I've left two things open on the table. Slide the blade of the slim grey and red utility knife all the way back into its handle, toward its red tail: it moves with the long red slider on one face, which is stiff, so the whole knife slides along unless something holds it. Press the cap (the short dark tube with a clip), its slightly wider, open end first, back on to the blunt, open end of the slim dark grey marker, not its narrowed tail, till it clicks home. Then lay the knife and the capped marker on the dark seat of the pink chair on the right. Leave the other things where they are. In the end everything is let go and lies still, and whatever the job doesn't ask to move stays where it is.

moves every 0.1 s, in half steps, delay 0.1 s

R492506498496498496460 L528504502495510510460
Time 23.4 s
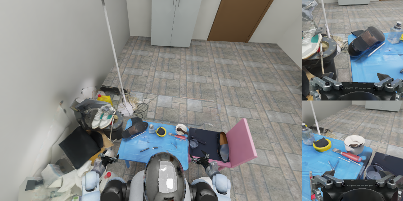C552 R598776337478556580596500526104e591737192 L432782340519560577597503474104e438737195

R482514497492496494460 L554508503489522521460
R474514497490494495460e550474499 L574506506487530523460e401472526
R474514495490494495460e558468501 L574506506487530523460e362448540
R473518491490492493465 L576508504485532521465
R474518493490494495477 L578512500485532521477
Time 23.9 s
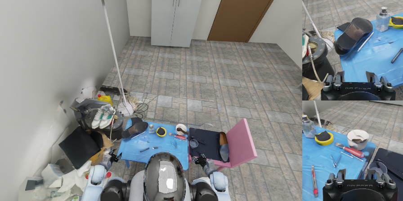C552 R593779336479563574595497530038e600733193 L446783342522571567588516454039e415726207

R474516495490494495491 L576520492483536523490
R474512499490494495500e581458518 L578518492483536519500e361370698
R474512499490492493500e622424527 L572514496487536519500e403390706
R471520490488490493500 L570512500489536519500
R473522489488492495500 L570510502487536515500
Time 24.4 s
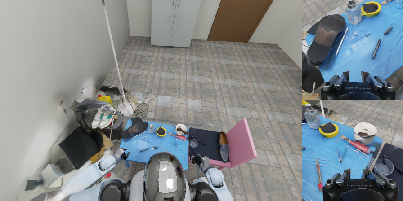C552 R588783335479571567593494535029e618723199 L464787341526583549567522429030e380694251

R475520491488494495500e599430557 L564508506489536515500
R473520491488492493500e594432567 L563508511491536515500
R471518490490490493500 L565510508491536513500
R473518491490492495500 L565510510491538511500
R475518491488492495500e564454579 L567510508490538509500e584416642
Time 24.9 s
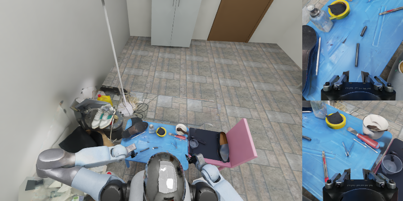C552 R583787334480578559591493540029e639710214 L481789342529591531538519409030e386674296

R476518493488492495500e561454587 L567508510490536507500e597416629
R476516493490492495500 L559508511490536509500
R476516493490492495500 L561510513490536505500
R476514495490492495500e539464590 L567508514492536502500e601454581
R478514497490492495500 L567510514492536502500e604456574
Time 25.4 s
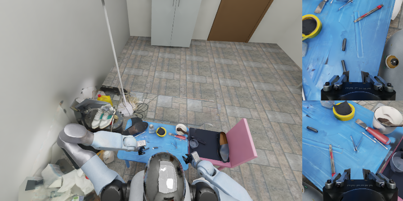C552 R577791332480585550588493547029e650700236 L499792343533594511506510401030e407661322

R480516497490492495500 L563510513492538502500
R480514499490492497500e525428627 L565510514492536498500
R480514499492492494500e514402651 L567510512492536496500
R480516497490492495500 L567510512492536494500
R479516491488492495500 L569510514492536494500
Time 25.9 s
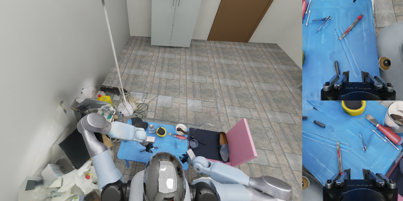C552 R571794331480590540585495553029e655684266 L516794344535593491472502404030e428658336

R482512497490492495500e473438620 L569510514494536492500
R478512497490492495500e470452606 L569510514493534490500
R482514499492492494500 L567512510491534490500
R478512499492492496500 L569514512491534488500
R480512497490494497500 L563516513493530488500e536568526
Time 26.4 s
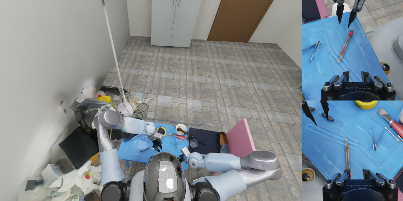C552 R566797330482594530581497559029e649673291 L534796345537589472442498418030e443665344

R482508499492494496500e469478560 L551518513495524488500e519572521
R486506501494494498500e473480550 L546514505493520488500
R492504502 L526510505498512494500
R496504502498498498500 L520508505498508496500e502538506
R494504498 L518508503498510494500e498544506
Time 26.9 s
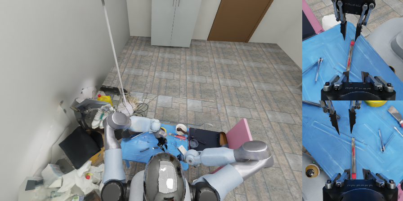C552 R562799330482595524579499562029e644669301 L542800346537585463430500429030e450676348

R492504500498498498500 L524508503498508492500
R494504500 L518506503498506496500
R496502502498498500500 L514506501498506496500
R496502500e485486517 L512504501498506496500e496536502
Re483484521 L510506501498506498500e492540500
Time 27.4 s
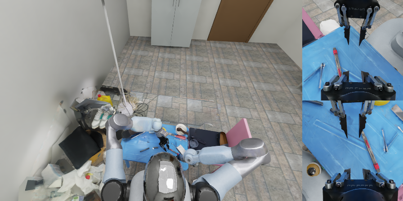C552 R561799329482596522578500563029e641669305 L546801347538583459425501434030e451683349

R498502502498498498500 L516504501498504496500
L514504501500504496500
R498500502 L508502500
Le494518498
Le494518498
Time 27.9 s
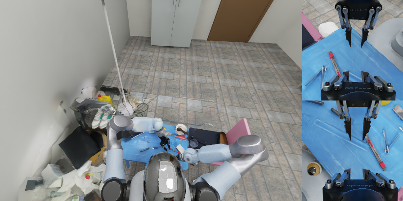C552 R560800330482596521577500564029e639666308 L548802347538582457423502436030e451688349

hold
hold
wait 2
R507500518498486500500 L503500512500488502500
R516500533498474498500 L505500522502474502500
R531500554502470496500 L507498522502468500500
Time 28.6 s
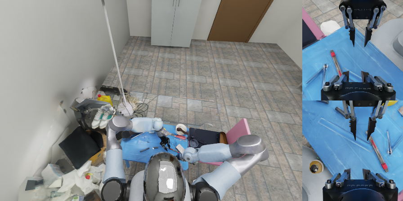C552 R561800332480596518570501571029e638664308 L549803350541583462430502429030e448690349

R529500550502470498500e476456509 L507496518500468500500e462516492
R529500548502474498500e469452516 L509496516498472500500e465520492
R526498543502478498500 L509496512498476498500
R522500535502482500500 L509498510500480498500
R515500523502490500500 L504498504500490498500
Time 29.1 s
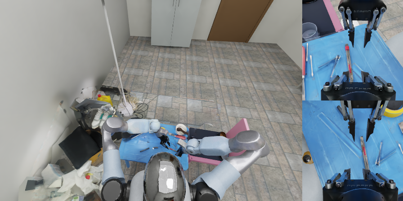C552 R566799341476596513551501586029e633657310 L550802355549583473449502414030e441692347

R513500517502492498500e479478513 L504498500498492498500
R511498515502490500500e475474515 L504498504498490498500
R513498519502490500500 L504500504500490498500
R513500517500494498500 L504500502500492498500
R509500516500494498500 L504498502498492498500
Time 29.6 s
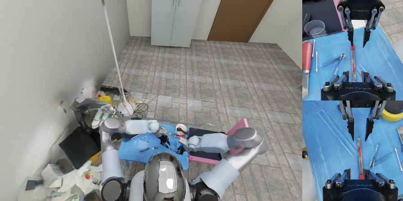C552 R568800344475596511545501590029e630653312 L551802356552582477456503410030e438693346

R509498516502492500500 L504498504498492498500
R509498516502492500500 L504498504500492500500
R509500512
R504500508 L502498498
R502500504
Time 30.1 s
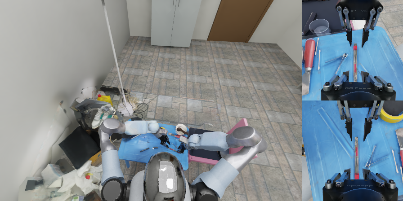C552 R569799347475596511540500592029e629653313 L551802357553582479460502408030e437694346

hold
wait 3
R494520504500500500494 L506506496500500498479
R488536507500500500494 L510512495500500498479
R488534503500500502495 L508514494498500500485
R488528503 L508514496
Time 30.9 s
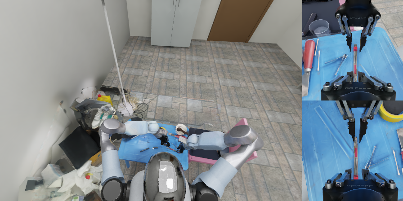C552 R568804348475596511540500592024e627656317 L552803356554581479461502408008e438695346

R490526505 L508516496
R492520502 L508514496
R496512502 L508514496
R496506502 L508514496e516498505
R496504502 L508514496e516496505
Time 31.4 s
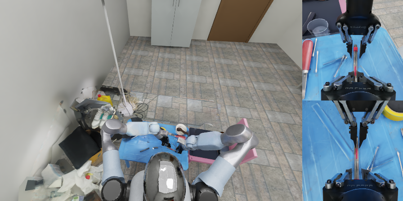C552 R567809348475596511540500592023e626659320 L554806355554581478461502408007e440697346

L502510498
R498504500 L502508500
R498504500 L504508500
R498504500 L506510496
R498504502 L506512496
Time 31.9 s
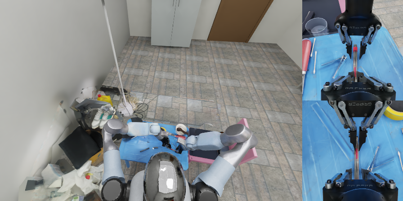C552 R567810348475596511540500592023e626660320 L555808355554581479461502408007e442697347

L504510498
R498500502500500500477 L502506500
R496500502500500500477
R496500500500500500486
R500500500500500500489
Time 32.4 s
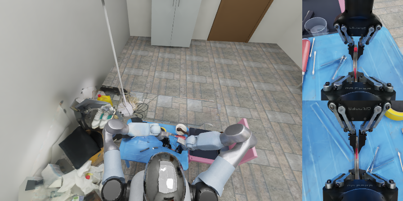C552 R566810349475596511540500592011e626660321 L556809354554581478461502408007e442698347

R500500498500500500489
R500500498500500500489
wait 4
L500504498
L500510498
L498510498
L498506498
L500504500
L500506500
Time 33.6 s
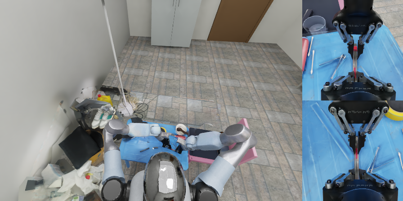C552 R566810348475596511540500592011e626660321 L556811354554582478461502408007e443699347

L500504500500502500493
L498502500500502500493e506492502
L498502500500500502495
L496502500
hold
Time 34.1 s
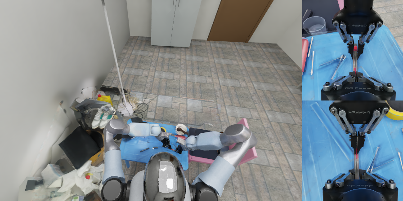C552 R566810348475596511540500592011e626660321 L556811354554582478460502408003e444698347

hold
L504502498
L508502496
L514502493
L516502491
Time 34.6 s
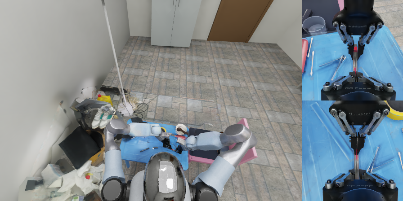C552 R566810348475596511540500592011e626660321 L557811354553582478460502408003e445698348

L518502491
L516502491
L510502493
L506502496
L504500496500500498520
